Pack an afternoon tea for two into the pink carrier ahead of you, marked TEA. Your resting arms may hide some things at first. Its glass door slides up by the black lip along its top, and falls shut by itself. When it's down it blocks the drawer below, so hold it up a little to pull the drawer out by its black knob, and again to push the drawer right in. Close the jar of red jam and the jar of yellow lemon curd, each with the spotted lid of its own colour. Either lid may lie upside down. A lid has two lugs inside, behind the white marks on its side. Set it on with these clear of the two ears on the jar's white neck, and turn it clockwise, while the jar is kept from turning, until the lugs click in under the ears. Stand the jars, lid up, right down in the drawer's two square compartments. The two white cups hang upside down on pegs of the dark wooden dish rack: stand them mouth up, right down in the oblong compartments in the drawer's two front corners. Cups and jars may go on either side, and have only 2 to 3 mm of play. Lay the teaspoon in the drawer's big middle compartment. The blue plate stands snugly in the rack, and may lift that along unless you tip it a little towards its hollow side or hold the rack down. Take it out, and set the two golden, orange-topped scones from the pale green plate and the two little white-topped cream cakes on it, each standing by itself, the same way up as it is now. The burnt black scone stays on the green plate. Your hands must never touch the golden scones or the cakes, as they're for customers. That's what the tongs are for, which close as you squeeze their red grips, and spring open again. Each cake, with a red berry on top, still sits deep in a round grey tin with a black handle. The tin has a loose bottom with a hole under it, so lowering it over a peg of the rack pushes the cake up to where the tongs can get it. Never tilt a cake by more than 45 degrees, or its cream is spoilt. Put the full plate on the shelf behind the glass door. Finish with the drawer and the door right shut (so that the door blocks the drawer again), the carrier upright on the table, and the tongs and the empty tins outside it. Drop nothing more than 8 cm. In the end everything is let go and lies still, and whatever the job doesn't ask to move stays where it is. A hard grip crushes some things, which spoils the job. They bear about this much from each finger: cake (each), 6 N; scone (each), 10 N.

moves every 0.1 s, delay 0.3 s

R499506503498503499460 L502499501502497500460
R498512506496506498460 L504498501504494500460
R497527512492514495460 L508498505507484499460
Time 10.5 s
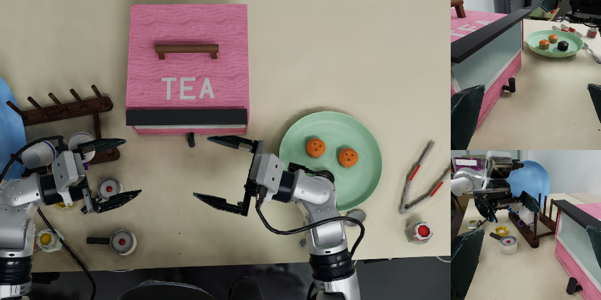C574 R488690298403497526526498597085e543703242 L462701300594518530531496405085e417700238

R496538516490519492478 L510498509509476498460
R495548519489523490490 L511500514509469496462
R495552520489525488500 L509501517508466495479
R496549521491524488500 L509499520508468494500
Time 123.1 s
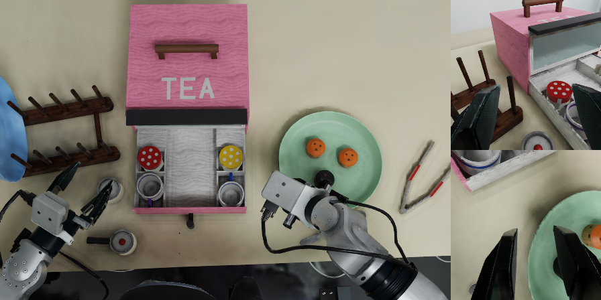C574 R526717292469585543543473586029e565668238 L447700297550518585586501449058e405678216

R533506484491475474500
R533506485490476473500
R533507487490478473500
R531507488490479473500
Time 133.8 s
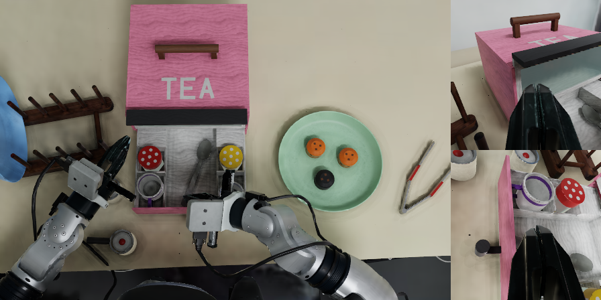C574 R481714288423553535516463591000e553693244 L459700312552506585585501448000e411694232

R518499482491531524500
R520503485490532522500
R521507492490532519500
R522511496490531517500
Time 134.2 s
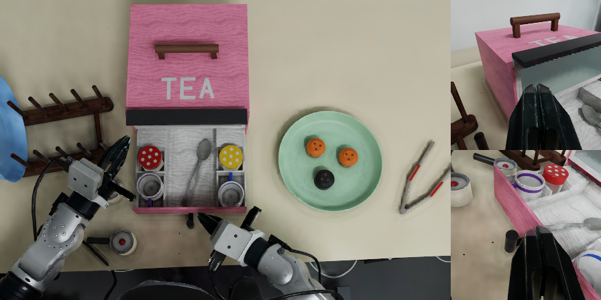C574 R488716282426534559557484581000e552698219 L459700312552506585585501448000e411694232

R517511499492524512500
R512509499494518509500
R504504497497509506500
R499501495497503504500
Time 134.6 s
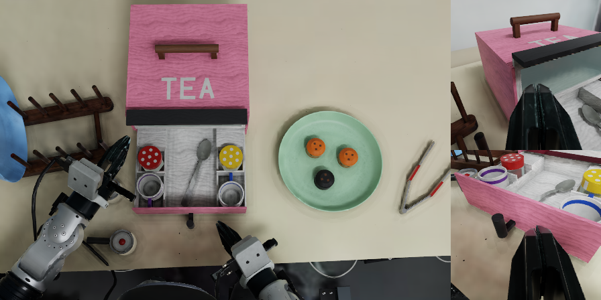C574 R496719280448528580585507553000e545698203 L459700312552506585585501448000e411694232

R496499494498500503500
R495499494498500503500
R495498494
R495497494
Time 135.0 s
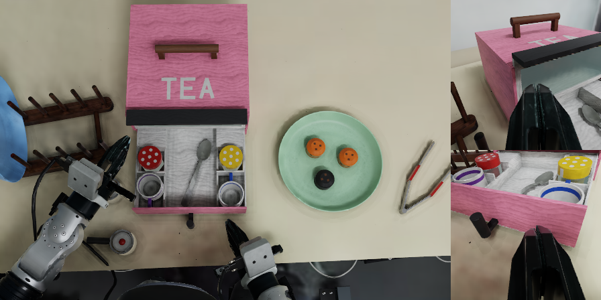C574 R499721281456528586590511542000e542698200 L459700312552506585585501448000e411694232

R495497495
R497498497
R499500498
hold
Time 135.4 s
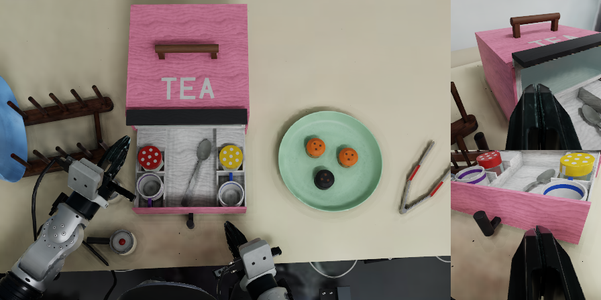C574 R499721280456528585590513542000e542698199 L459700312552506585585501448000e411694232

hold
hold
hold
R500500503 L503501504
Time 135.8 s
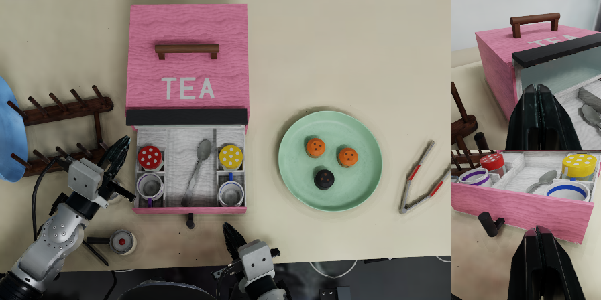C574 R498721279456528585590514542000e542698199 L459700312552506585585501448000e411694232

R500500506 L505501509
R500500513 L508503517
R501500518 L510505521
R501501524 L508501517
R501503528 L504496510
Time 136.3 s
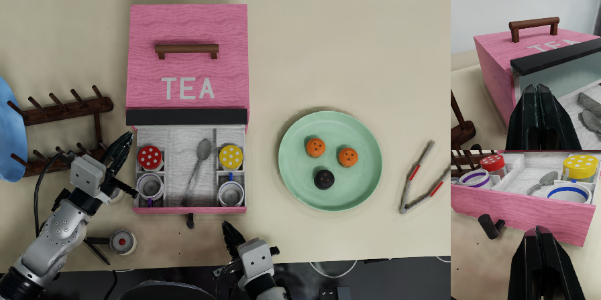C574 R498720281455527585589515542000e541699200 L461699314553505585585501447000e412695234

R501503536 L501489505
R502504540 L500487502
R502504543 L500489501
R503505543 L500491501
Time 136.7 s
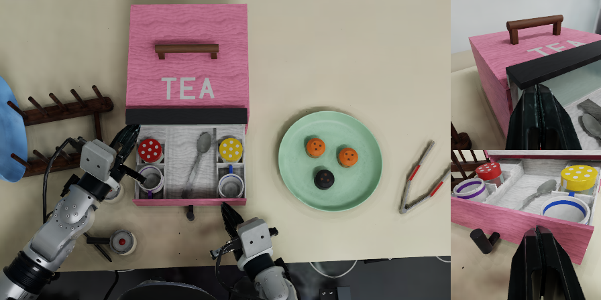C574 R497719290455527585589514543000e541704209 L463699319552507585585502447000e414696239

R503505543 L500494501
R503504543 L500494501
R503503539 L500494501
R503503535 L500494501
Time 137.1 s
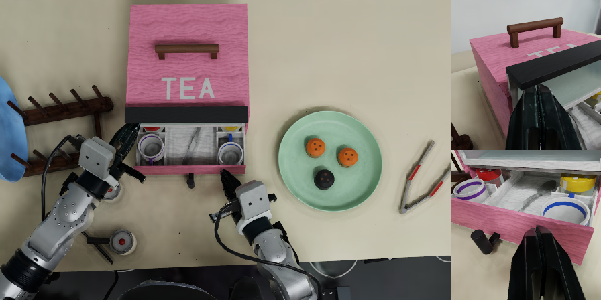C574 R497719305455527585589514542000e539708223 L463698319552508585585502447000e413695240

R503502526 L500495501
R503501521 L500496501
R503498517 L500497501
R503496517
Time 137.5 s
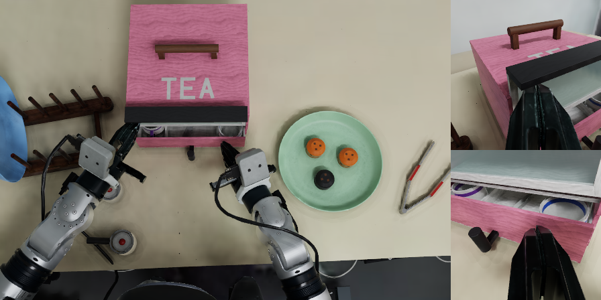C574 R497720317456528585590514542000e537708234 L464697319552508585585502447000e413695240

R503495514
R503495512
R502495508
R502494507
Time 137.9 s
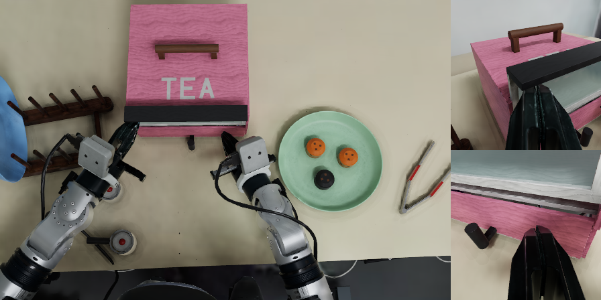C574 R497721322456530585590515542000e536708239 L464696319552507585585502447000e413695240

R502493506503501500500 L500503500
R502493506 L500505500
R502493506503501500500 L500510500
R502493506 L500516499
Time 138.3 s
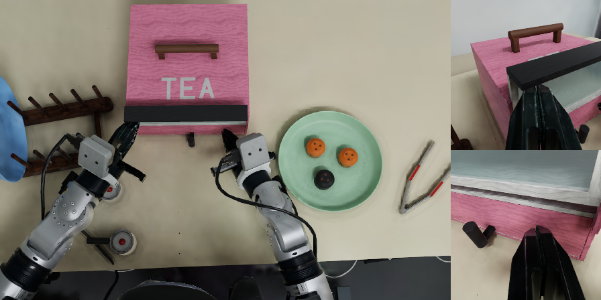C574 R498722323456530585590515541000e535708240 L464696320552506585585502448000e413695240

R502493501 L499517496
R502493496 L497515493
R502493488 L494509485
R503495483 L491505480
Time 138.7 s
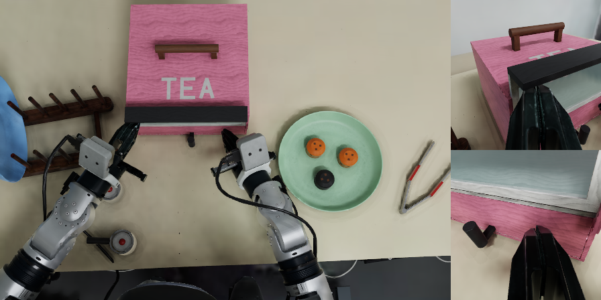C574 R498722323456530585590515542000e535708239 L463698320552505585586500448000e414696240

R502495484 L492501480
R500495487 L495500484
R500495494 L499501490
R500497498 L500503495
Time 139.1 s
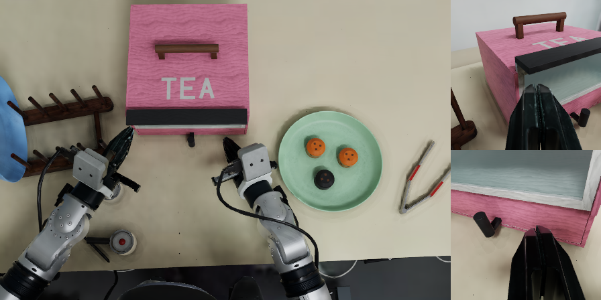C574 R498721318456529585590515541000e536709235 L460700315551506586586501449000e412695235

R501497501 L501504497
R501498501 L501506498497501501500
R501499501 L501507497497501501500
R501499501 L501507497497501501500
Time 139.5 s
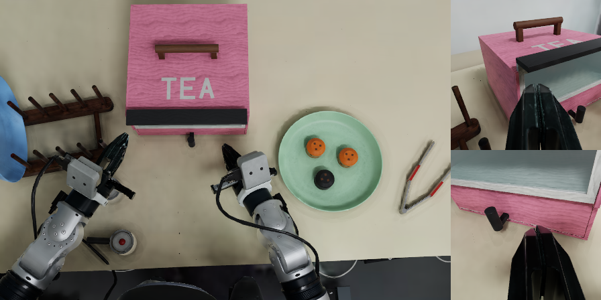C574 R498721315456528585590515541000e537709232 L459699313551504586586502449000e411694232

R501499501 L501506498
L501504499
L501503499
L500502499
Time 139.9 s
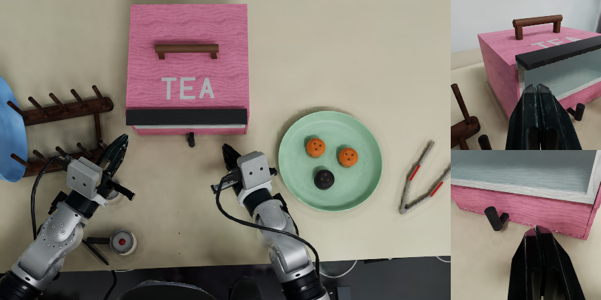C574 R498721315456528585590515541000e537709232 L459699312552505585586502448000e411694232

hold
hold
hold
hold
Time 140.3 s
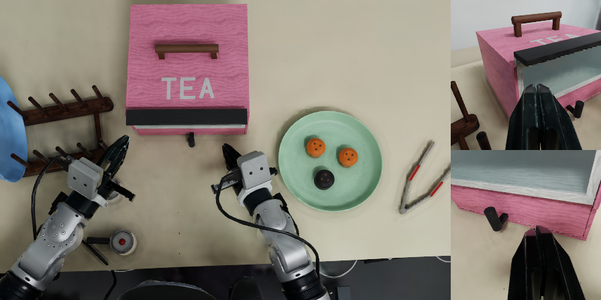C574 R498720315456528585590514541000e537709232 L459700312552507585585502448000e411694232

L496496500502497496515
L491491500504495492515
L481482502509489483511
L472475504512485477500
L465473507514481471500
L463473508514480469500
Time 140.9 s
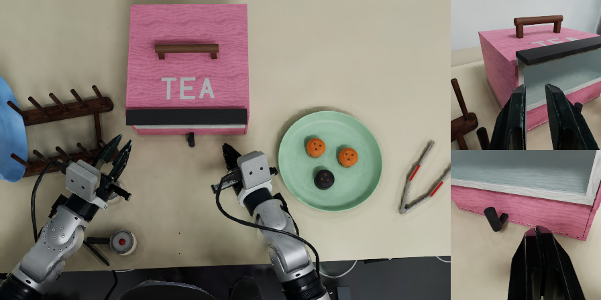C574 R498720315456528586590514541000e537709233 L458699312550502587587497450015e412695230

L462475508514480468500
L463476507514480469500
L463478507514480469500
L464479506515481468500
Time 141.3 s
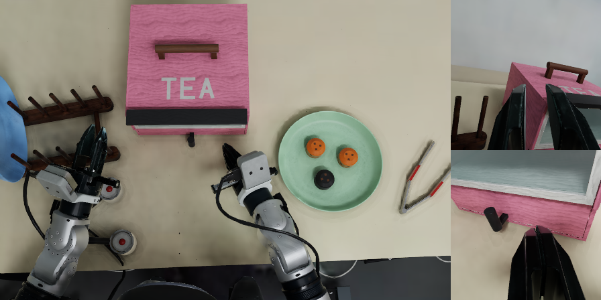C574 R498720315456528586590514541000e537709233 L447690314525475594590470468015e419703228

L465481505515482468500
L466484504514482468500
L466486503514482468500
L467487502514483468500
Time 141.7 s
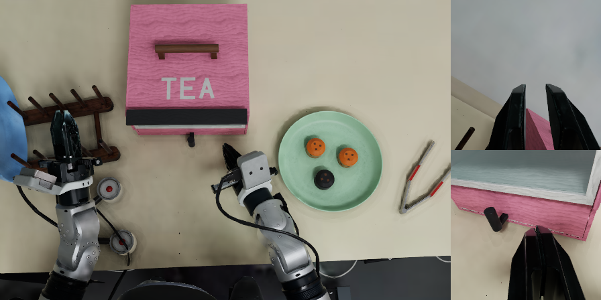C574 R498720315456528586590514541000e537709233 L436682317494458591580443479015e429709232

L469489501515484468500
L471491500515484469500
L475494498514485468500
L478495496514485468500
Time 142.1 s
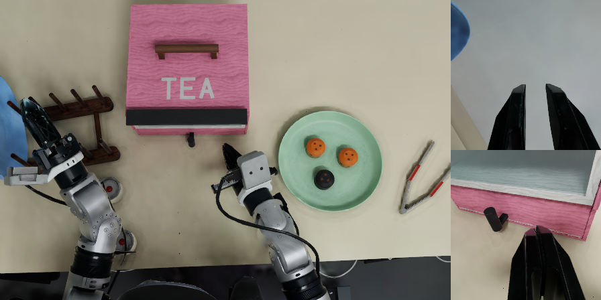C574 R498720315456528586590514541000e537709233 L422675319451455575551416482015e442711243

L485498493514486468500e531477532
L490500491514486468500
L497503487513486468500
L500502483513485469500
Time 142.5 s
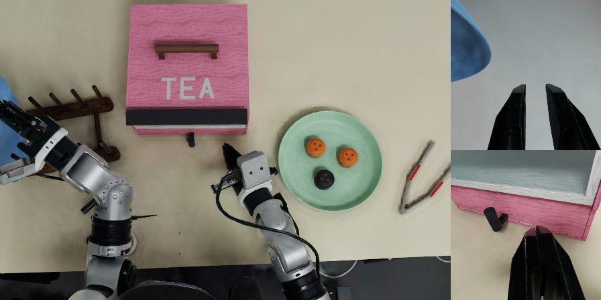C574 R498720315456528586590514541000e537709233 L411672318421470554517405472015e452706256

L506507481513486469500
L509509479512486469500
L511513477510486470500
L511515475508486471500
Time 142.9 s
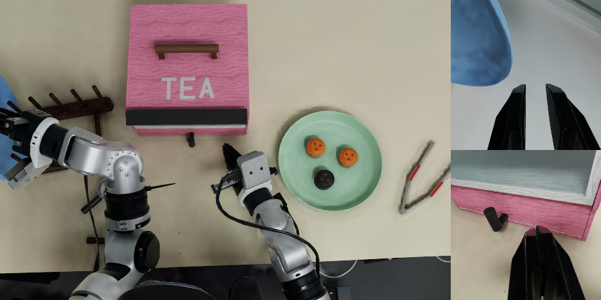C574 R498720315456528586590514541000e537709233 L407675313407503536481411458015e462695265

L509512480505489479500e519476503
L507506485504492487500e516481501
L504498493502496496500
L503491499
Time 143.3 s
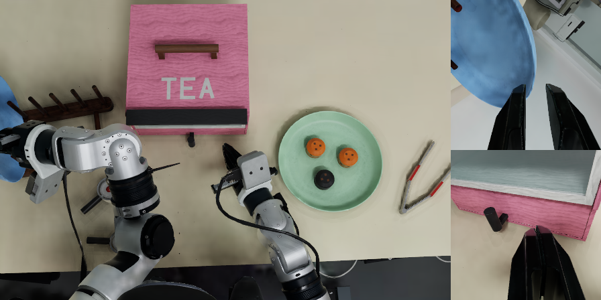C574 R498720315456528586590514541000e537709233 L409683305410538520457429444015e469686269

L503486504502501504500
L504484505502502505500
L504484506503503504500
L505484506502503505500
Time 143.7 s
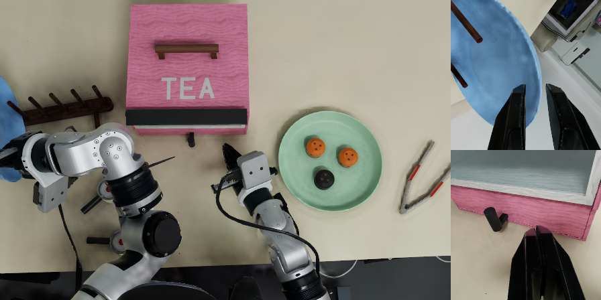C574 R498720315456528586590514541000e537709233 L410687301414549514454435440015e472682269

L503487504502502504500
L502492503501501503500
L501496502
L501498500
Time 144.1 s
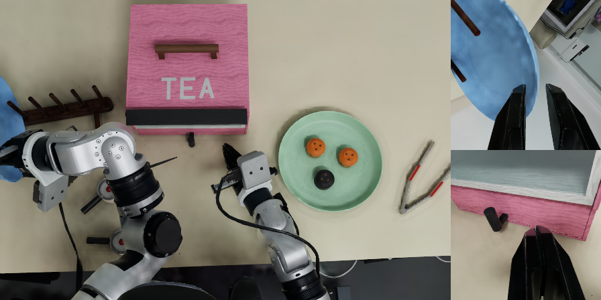C574 R498720315456528586590514541000e537709233 L410685301413547515454435440015e472682269

hold
hold
hold
hold
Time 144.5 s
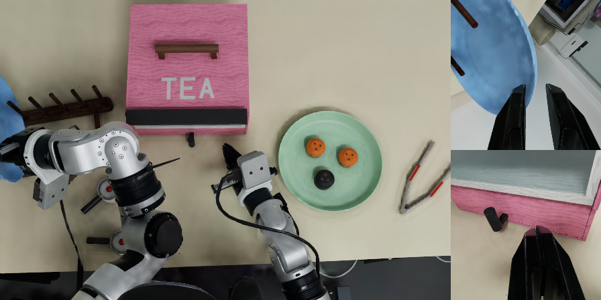C574 R498720315456528586590514541000e537709233 L411683302412545517455434440015e472682269

L495502501
L490505502
L483509505500502499500
L480513507500503499500
L481511507501503499500
